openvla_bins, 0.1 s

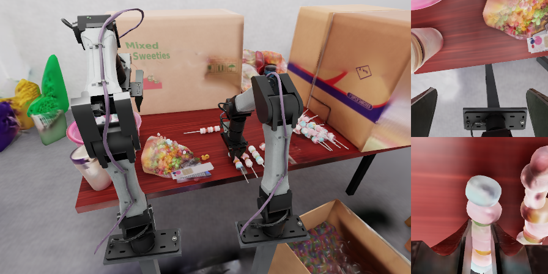R 120 89 945, -6 71 70, 95 -17 25, 16. L -252 -91 698, -6 46 89, 99 -5 9, 87. Camera 637, 0 -82 -58

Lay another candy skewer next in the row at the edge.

129 129 129 128 128 128 47 128 128 128 128 128 128 255
